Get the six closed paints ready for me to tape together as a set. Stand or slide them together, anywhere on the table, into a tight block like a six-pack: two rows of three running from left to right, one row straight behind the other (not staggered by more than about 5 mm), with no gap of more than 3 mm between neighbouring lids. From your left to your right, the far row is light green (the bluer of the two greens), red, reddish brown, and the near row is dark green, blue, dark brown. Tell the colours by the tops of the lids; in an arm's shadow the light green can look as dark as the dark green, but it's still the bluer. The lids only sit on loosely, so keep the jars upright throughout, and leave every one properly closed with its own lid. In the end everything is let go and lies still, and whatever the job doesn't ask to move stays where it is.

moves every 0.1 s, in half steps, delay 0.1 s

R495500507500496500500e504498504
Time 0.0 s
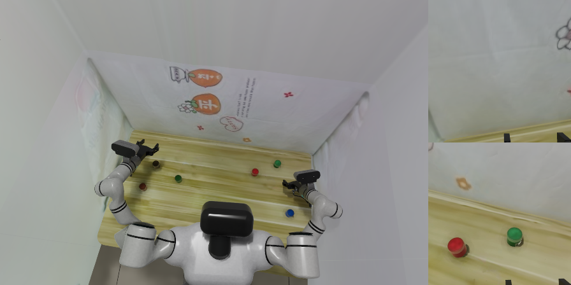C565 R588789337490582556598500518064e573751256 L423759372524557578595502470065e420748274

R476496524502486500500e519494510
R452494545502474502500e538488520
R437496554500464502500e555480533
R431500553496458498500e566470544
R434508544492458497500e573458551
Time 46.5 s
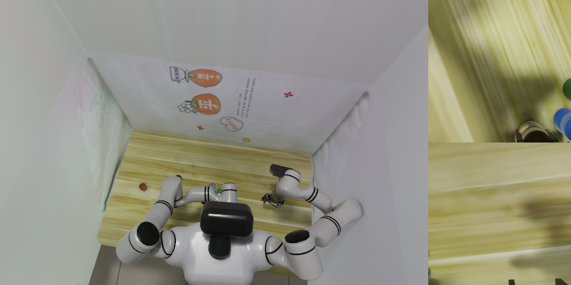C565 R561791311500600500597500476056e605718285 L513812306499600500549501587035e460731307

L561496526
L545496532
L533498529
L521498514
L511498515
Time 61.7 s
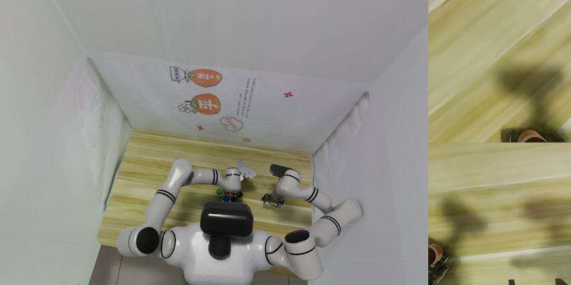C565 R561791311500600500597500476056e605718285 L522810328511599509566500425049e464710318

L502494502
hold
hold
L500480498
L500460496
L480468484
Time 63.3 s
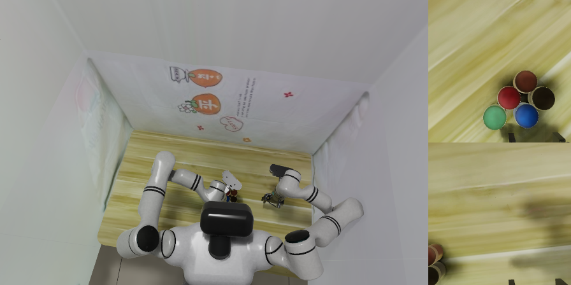C565 R561791311500600500597500476056e605718285 L505803313511599509566500425053e449706323

L485490489
L483480490
L490486497
L498496500
hold
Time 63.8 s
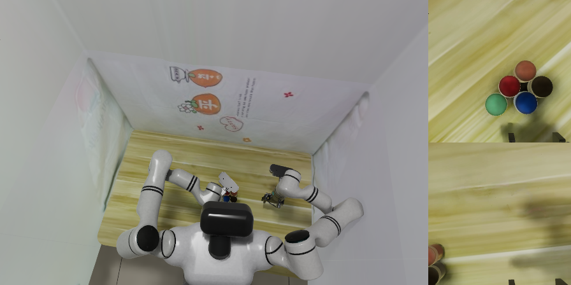C565 R561791311500600500597500476056e605718285 L502801311511599509566500425053e447705324

hold
L499498506500498500500e494502501
L494494525498494498500e474512498
L481492550498486496500e445526495
L453494573498476496500e420536487
L422500586496472500500e403544475
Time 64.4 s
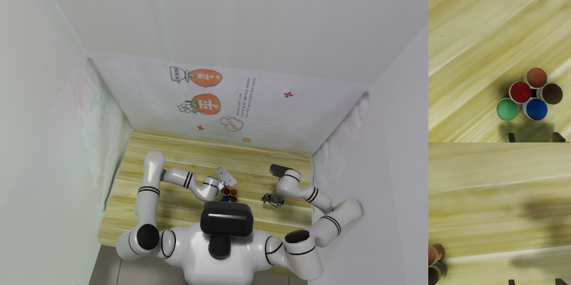C565 R561791311500600500597500476056e605718285 L499799320513599509572497430053e437709321

L386508589494468505500e396546462
L355516576493466507500e393544450
L330520554491466509500e396538440
L322522529489468511500e407530434
L336522506487472513500e426524439
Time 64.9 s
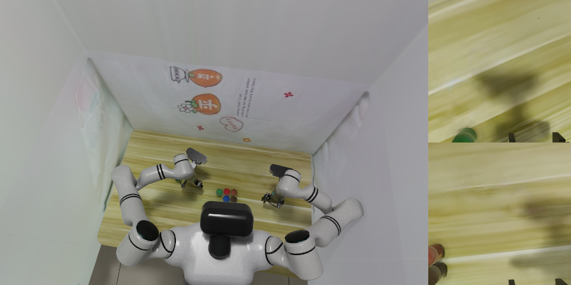C565 R561791311500600500597500476056e605718285 L468801337507600506586497449053e415718312

L369518490489480511500e447516449
L420510487492488505500e467508467
L467504493496494502500e487502485
L492502499
hold
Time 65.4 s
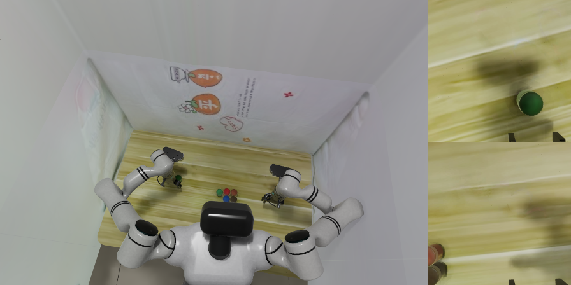C565 R561791311500600500597500476056e605718285 L445804336500600500592500460053e405721303

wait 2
L505508510
L512516519
L519526530
L521532534
L519526528502500500495
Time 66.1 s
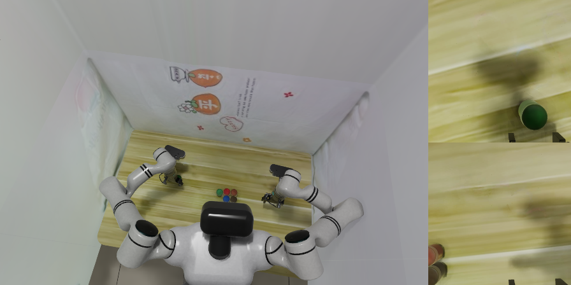C565 R561791311500600500597500476056e605718285 L447809341500600499592500461053e409723305

L514520521502500500495
L507512513500502500495
L505506508
L504502504500500500488
L502502502500500500494
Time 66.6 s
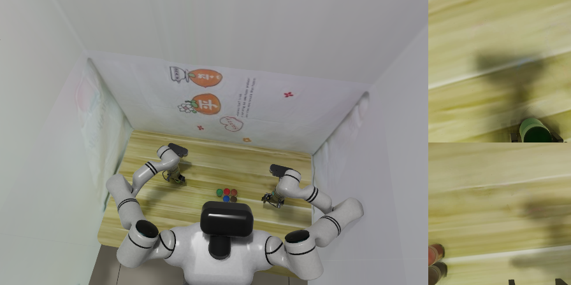C565 R561791311500600500597500476056e605718285 L449812344500600500592500460043e413724307

L500502502500500500488
L500500500500500500488
L502500500500500500488
L502500500500500500488
L502500500500500500494
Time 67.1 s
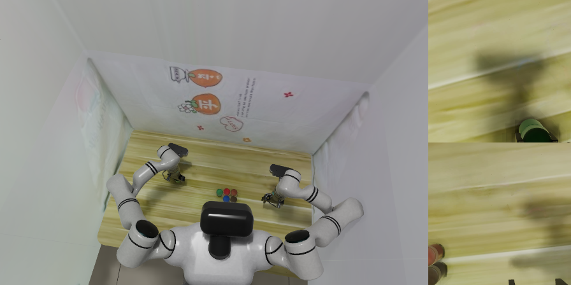C565 R561791311500600500597500476056e605718285 L449812344500600500592500461035e413724307

L502500500500500500494
L513496493500504500494
L525492484500508500504
L544494472500514500500
L555500463500518500500
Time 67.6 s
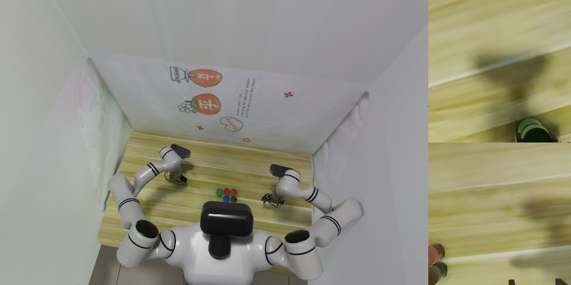C565 R561791311500600500597500476056e605718285 L452811342500600500591500457035e414724307

L561500462500520500500
L559500462500520500500
L563500462502520500500
L561500462502518500500
L561498462500520498500
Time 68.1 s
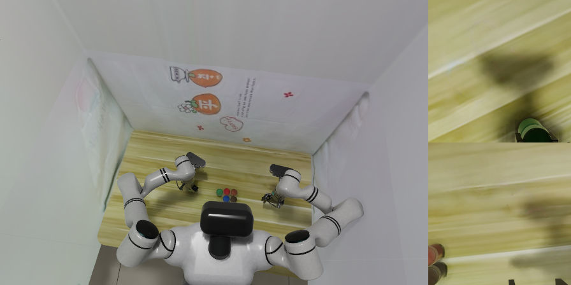C565 R561791311500600500597500476056e605718285 L469811331500600500581500442035e422728309

L561498462500520500500
L561500462500518500500
L563500462500520500500
L561498462500520500500
L563498462500518498500
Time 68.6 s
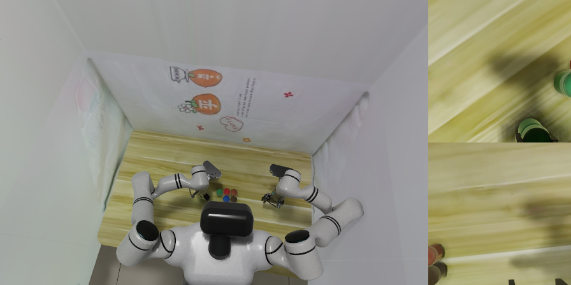C565 R561791311500600500597500476056e605718285 L484811321500600500570500429035e433730310

L559500470500510500500
L558500476
L549500491
L539502504e534480515
L529500509e524476518
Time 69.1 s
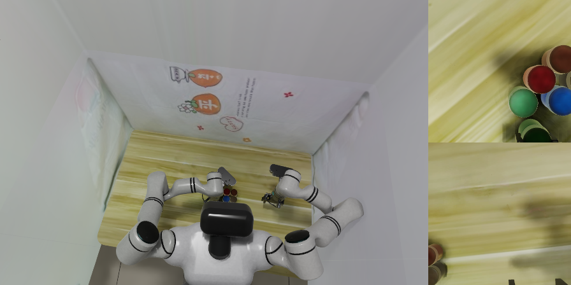C565 R561791311500600500597500476056e605718285 L497812317500600499567500426035e445730311

L521498508
L515500507
L512500503
L510500503e505482512
L506500501e503480514
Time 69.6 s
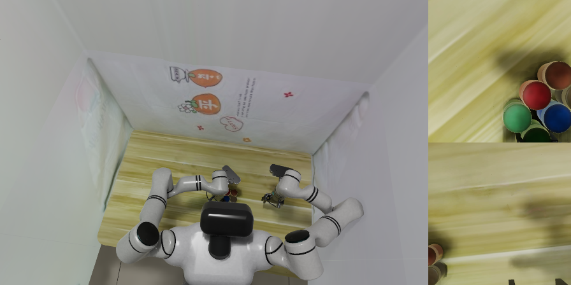C565 R561791311500600500597500476056e605718285 L501812318500600500567500426035e449727313

L502498504
hold
L500500502500502500515
L500500502500502500515
L498500502500500500511
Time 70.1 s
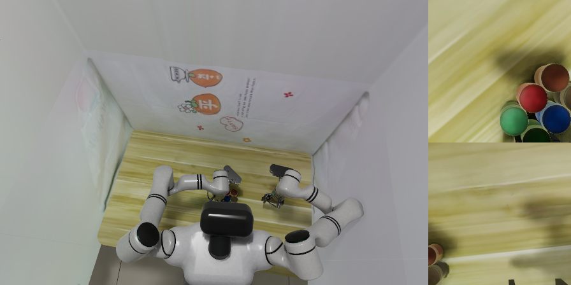C565 R561791311500600500597500476056e605718285 L501812318500600500566500425047e450725315

hold
hold
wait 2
L495496494
L489490489
L480478484
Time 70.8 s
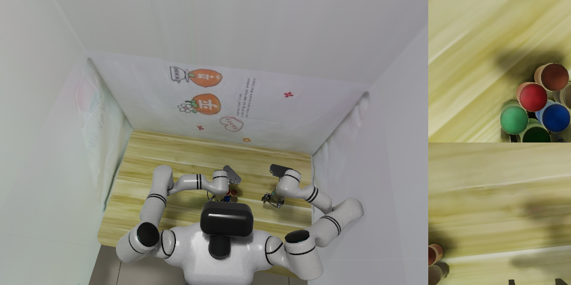C565 R561791311500600500597500476056e605718285 L501810317500600500566500425049e448724315

L474470482
L472458481500500500507e473476517
L472448479500500500507e474472519
L475446486502500500505
L481448490
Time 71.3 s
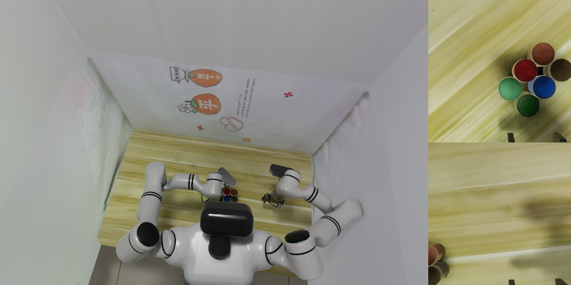C565 R561791311500600500597500476056e605718285 L494799311500600500567499425056e443721318

L489466495
L496482500
L498492502
L500496500
hold
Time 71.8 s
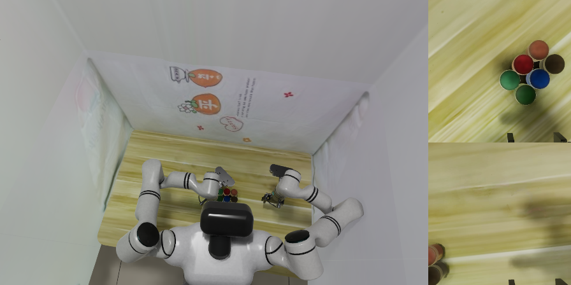C565 R561791311500600500597500476056e605718285 L493795311500600500567500425056e441718319

hold
hold
hold
hold
hold
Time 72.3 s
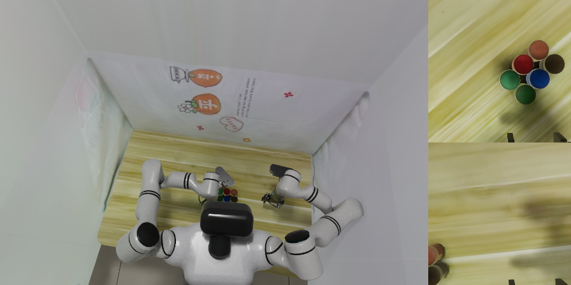C565 R561791311500600500597500476056e605718285 L493795311500600500567500425056e441718319

hold
hold
hold
hold
hold
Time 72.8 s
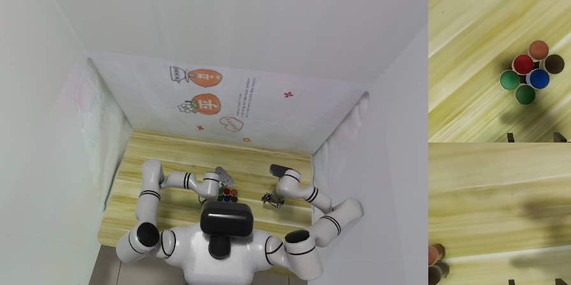C565 R561791311500600500597500476056e605718285 L493794311500600500567500425056e441718319

hold
hold
hold
hold
hold
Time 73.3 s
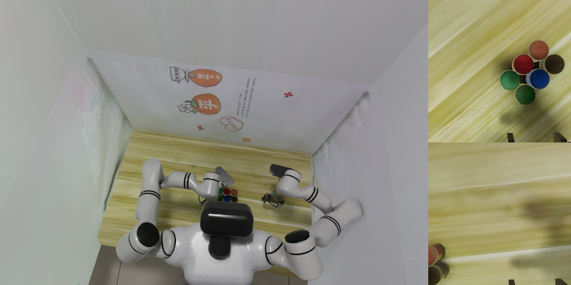C565 R561791311500600500597500476056e605718285 L493794311500600500567500425056e441718319

done
